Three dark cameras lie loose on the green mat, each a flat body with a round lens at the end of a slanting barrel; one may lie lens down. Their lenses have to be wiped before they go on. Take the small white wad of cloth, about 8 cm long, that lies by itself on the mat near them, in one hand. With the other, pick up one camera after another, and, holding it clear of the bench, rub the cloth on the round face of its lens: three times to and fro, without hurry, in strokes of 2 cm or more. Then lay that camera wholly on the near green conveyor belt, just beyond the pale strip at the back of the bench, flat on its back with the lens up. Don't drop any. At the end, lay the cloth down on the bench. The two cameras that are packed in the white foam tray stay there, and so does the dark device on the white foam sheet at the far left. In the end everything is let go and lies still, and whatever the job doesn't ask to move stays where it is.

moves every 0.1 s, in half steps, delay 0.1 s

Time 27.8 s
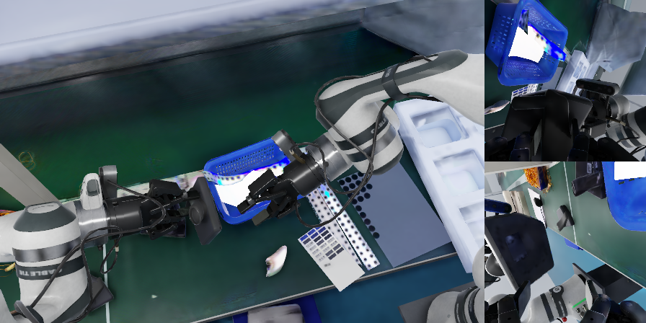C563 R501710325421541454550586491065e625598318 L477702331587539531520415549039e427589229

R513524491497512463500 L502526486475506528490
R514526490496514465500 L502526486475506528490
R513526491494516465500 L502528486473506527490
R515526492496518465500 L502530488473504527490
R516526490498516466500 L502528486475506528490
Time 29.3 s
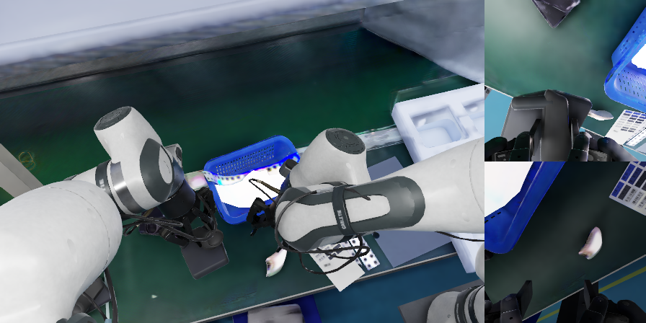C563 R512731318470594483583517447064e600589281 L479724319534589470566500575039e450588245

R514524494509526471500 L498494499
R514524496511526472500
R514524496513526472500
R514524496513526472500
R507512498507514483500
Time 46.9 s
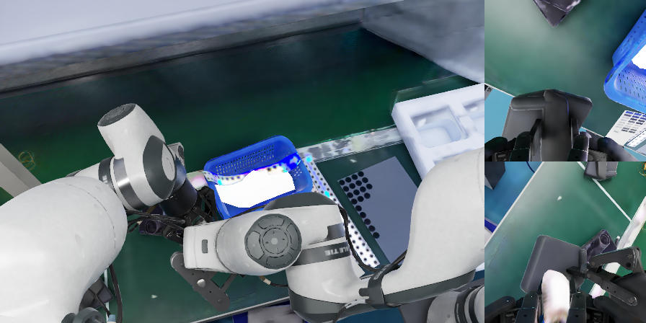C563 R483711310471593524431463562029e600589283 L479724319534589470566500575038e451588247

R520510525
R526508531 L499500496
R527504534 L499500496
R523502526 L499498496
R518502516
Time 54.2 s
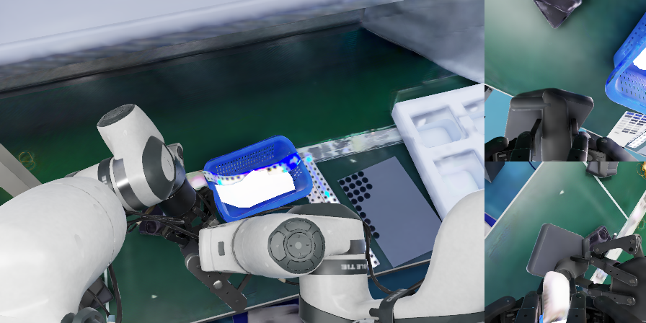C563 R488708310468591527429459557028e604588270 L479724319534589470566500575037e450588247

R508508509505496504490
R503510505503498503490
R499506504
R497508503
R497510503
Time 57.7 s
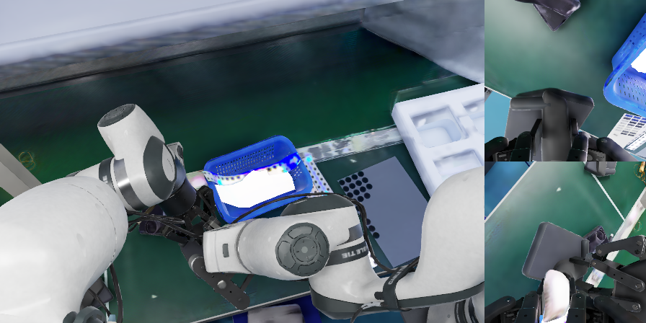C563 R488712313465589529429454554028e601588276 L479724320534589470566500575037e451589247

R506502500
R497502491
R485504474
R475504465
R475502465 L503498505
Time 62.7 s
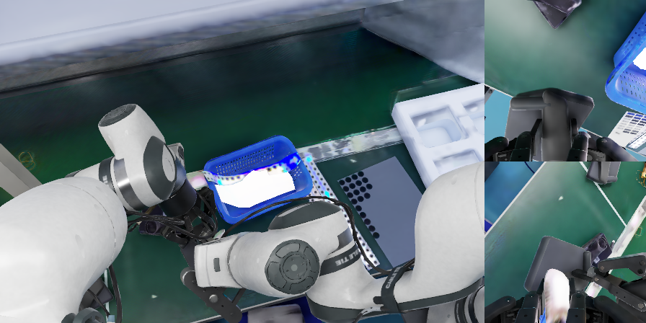C563 R484713307465589529429455554028e600589280 L479724319534589470567500575037e451588246

hold
R521488500
R544476501
R564474503
R562480509
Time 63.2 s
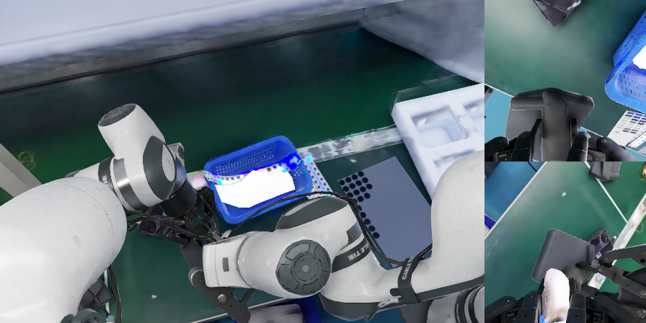C563 R490711308466589529429455554028e607588285 L479724319534589470567500574037e451589247

R558492507 L484520518502502501490
R559494506 L470538537504506501490
R562494509 L461546551508518500490
R562494511 L465538552511526499490
R560494510e583522542 L463526551513528498490
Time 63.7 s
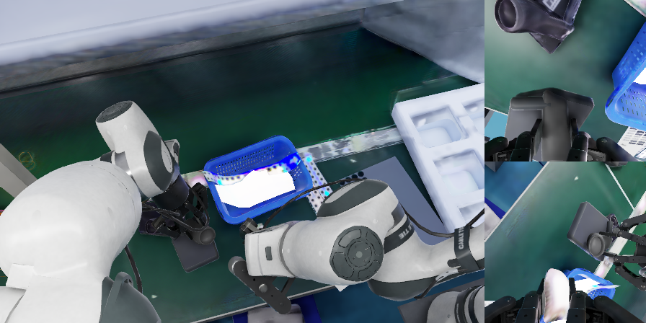C563 R506709311466589529429455554028e627589298 L473731326530591470574497567037e456592255

R560496510e584528538 L458526550511528499490
R558496509 L459524552511528499490
R553498510 L460522555510528501490
R542498507 L458516554511528499490
R534500504 L457512552510530501490
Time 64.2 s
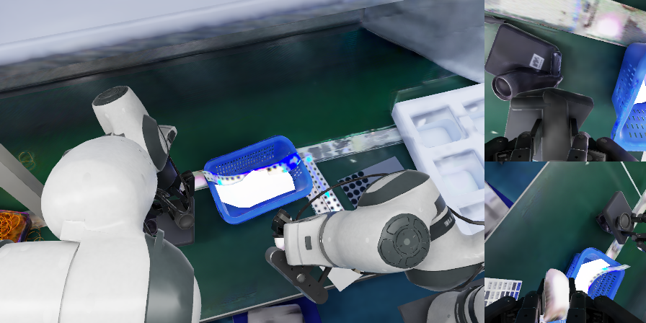C563 R520708314466589529429455554028e646595305 L461736340523594473589491545037e462598266

R525500501 L457510552508530500490
R519498500 L458510554508530500490e491524537
R509498499 L458510556508530500490e488524538
Re511510512 L456508555508530502490
Re505508512 L465510558506530502490
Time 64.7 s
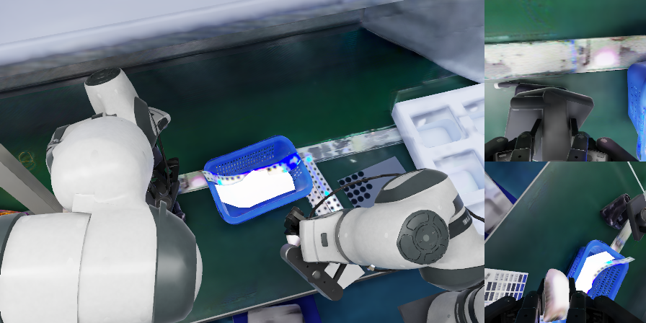C563 R525708315466589529429455554028e653598306 L449738353515596476598489517037e461604275

R497500495 L472512563506530502490
R497498497 L479512567506530502490
L488510567506530502490
L507512567503530503490
L515516567503530503490
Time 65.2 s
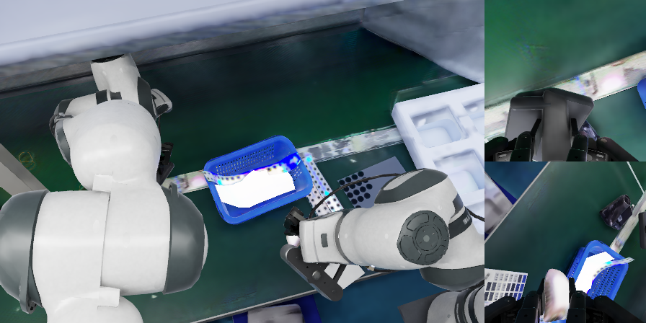C563 R525708315465589529429455554028e654599307 L444741370507598479599491488037e462612284

L531514564503530503490
L539512558504530501490
L545512550503530503490
Re505508510 L549514546503530503490
Re505508510 L554514542501532504490e509534519
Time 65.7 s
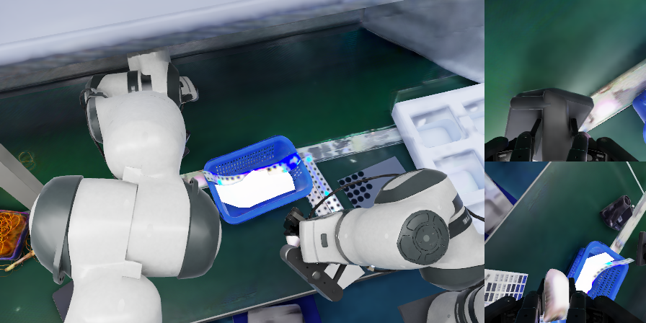C563 R525708315465589529429455554028e654599307 L453744385498598482591494460037e466622291

L557512540501530504490e509534519
L555512538501530504490
L555514538499530502490
L560518537499530504490
L555518538499530504490
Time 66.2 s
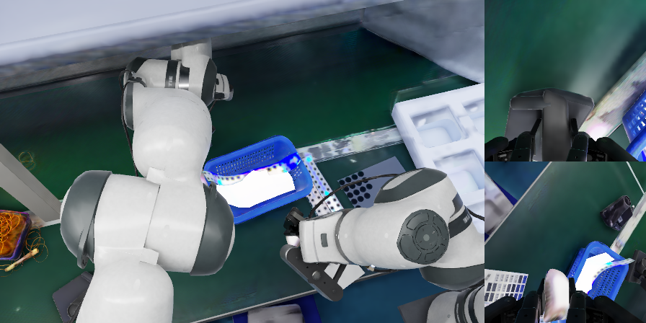C563 R525708315465589529429455554028e654600308 L468747394490598484576497435037e470630295

L531512522499518502490
L528512519499508502490
L527514521
L539518522500506500490
Re505508510 L523516513
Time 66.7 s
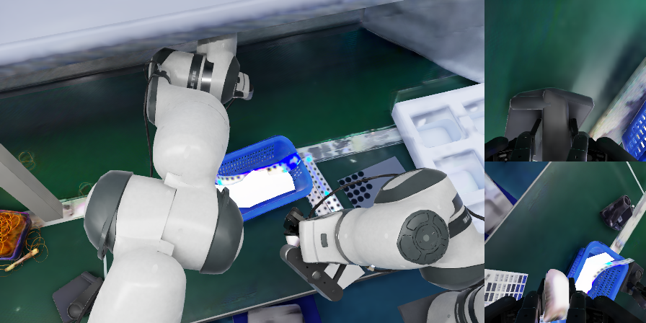C563 R525708315465589529429455554028e654600309 L477750401486598486567499426037e473640299

Re505508510 L512512510
L510514507
L517520507
L515518507
L511512505
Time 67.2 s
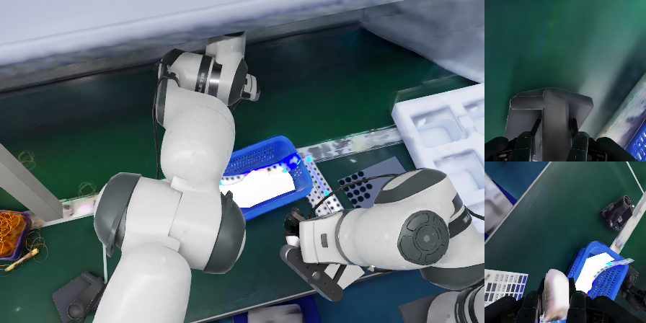C563 R525708315465589529429455554028e654601309 L481754403486598486566499425037e473646300

L511512505
L513516506
L513514506
L508508502
L504502499
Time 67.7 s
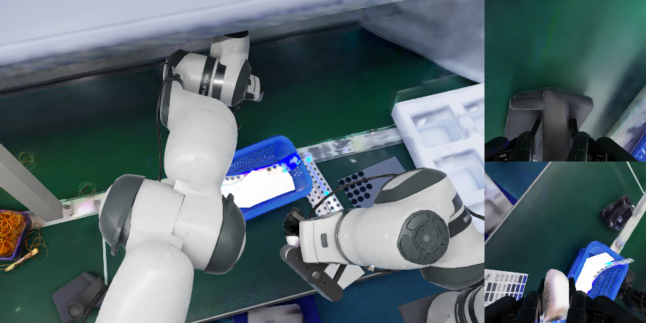C563 R525708315465589529429455554028e654601310 L483756404486598486566499425037e474650301

hold
L504502499
L504504499
hold
hold
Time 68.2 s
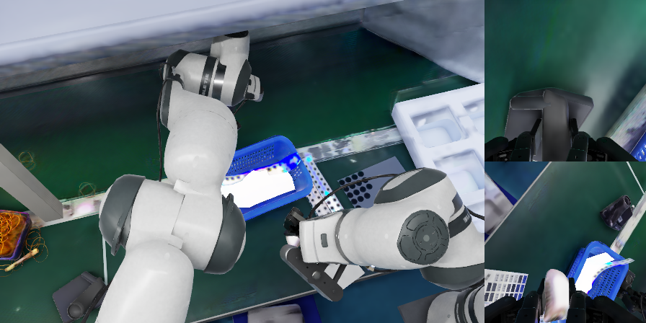C563 R525708315465589529429455554028e655601310 L483756404486598486566499425037e474650301

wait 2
L500504500
L500508500
L500510500
L500510500
L500510500
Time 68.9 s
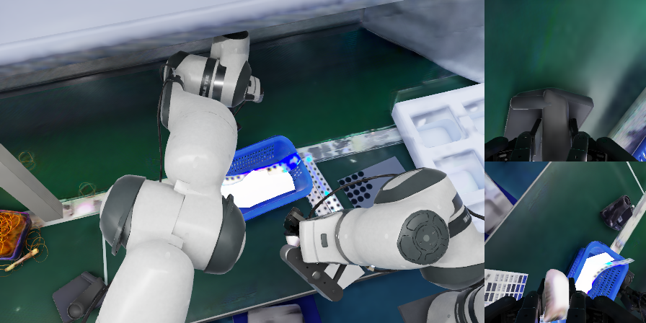C563 R525708315465589529429455554028e655601310 L483757404486598486566498425037e474651302

L499514502
L499516502
L500500500
hold
hold
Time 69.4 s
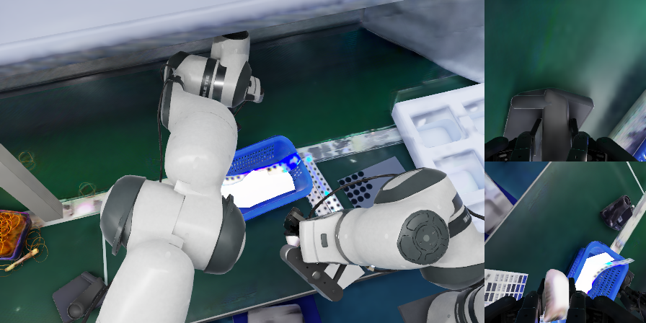C563 R525708315465589529429455554028e655601310 L483758404486598486566498425037e474651302

hold
hold
hold
hold
hold
L500500500500500500519
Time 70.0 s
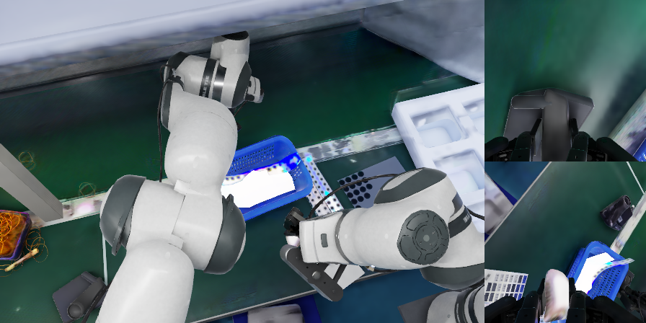C563 R525708315465589529429455554028e655601310 L483758404486598486566498425037e474651302

L500500500500500500519
L500500500500500500519
L500500500500500500512
hold
hold
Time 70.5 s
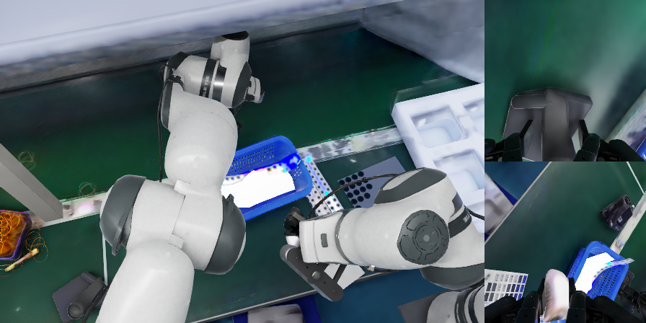C563 R525708315465589529429455554028e655601310 L483758404486598486566498425056e474650301

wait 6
L500472500
L500442500
L478438489
L454460480
L436492476500506500500
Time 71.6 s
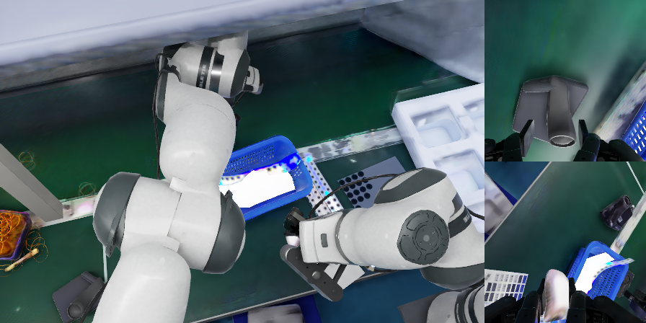C563 R525708315465589529429455554028e655601310 L481748403487598486566498425056e473643300

L438498477502510499500
L439500475502510499500
L437502474501508498500
L437504472501508498500
L440504469502510499500
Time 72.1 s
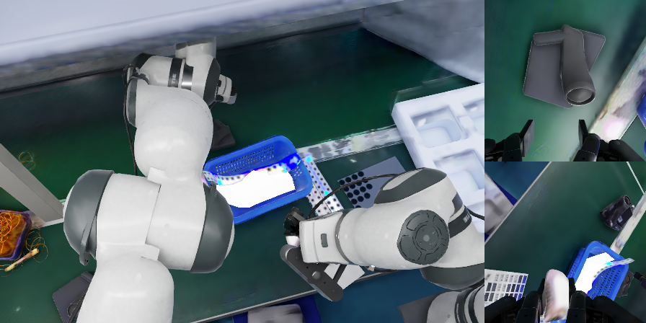C563 R525708315465589529429455554028e655601310 L464747397487598487561498420056e469630295

L450500458502510499500
L457498449502508499500
L465496445502508499500
L470498441502510499500e475446465
L480496435502510499500e478446462
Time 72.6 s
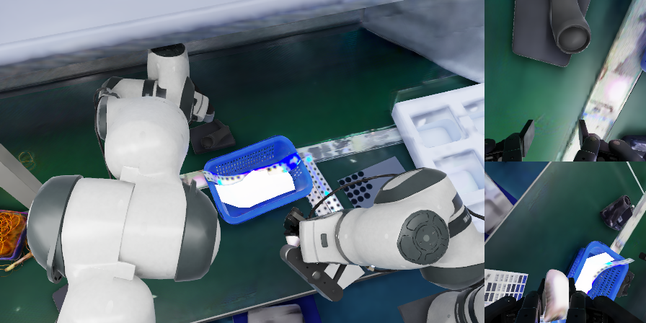C563 R525708315465589529429455554028e655601310 L452747385488599490554498416056e465619289

L487494433503510497500
L494492431503510497500
L500494433502510499500
L503492434502508501500
L505492435502508501500
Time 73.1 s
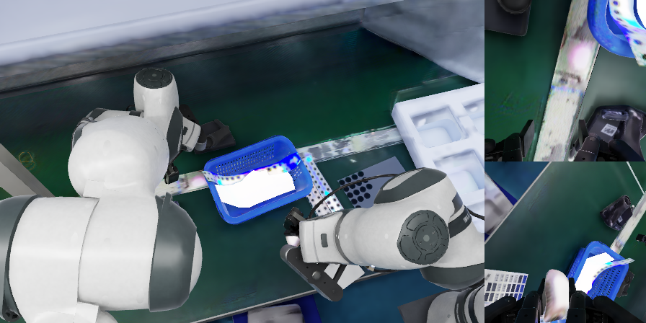C563 R525708315465589529429455554028e655601310 L449745367490599492547498412056e461606278

L505492435502510499500
L503492434502510499500
L501494463
L503496470502504501500
L504500468502506501500
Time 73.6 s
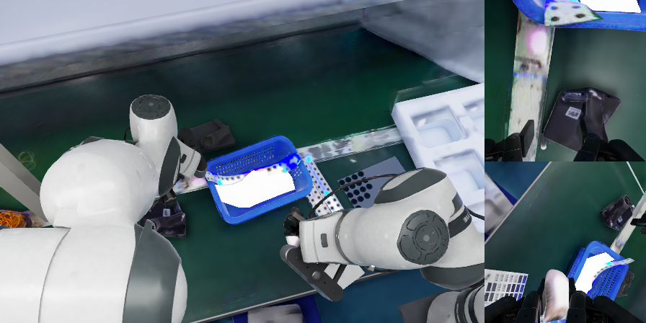C563 R525708315465589529429455554028e655601310 L451743353490599494541499409056e458598268

L503498457502506501500
L501496475
L500500485
L502506486
L501504482502502501500
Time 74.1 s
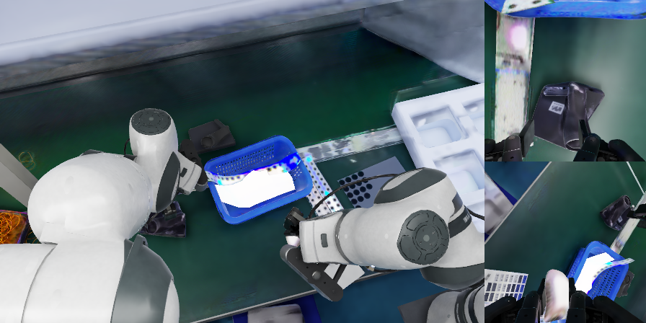C563 R525708315465589529429455554027e655601310 L451744345490599495538499408056e457596264

L500500485
L502500488
L501502490
L501502490500502500500
L501500490
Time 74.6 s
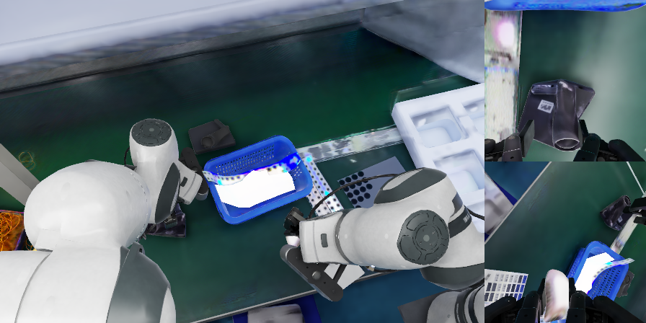C563 R525708315465589529429455554027e655601310 L452745341491599496537499407056e457595262

hold
hold
hold
hold
L506518502501502502500
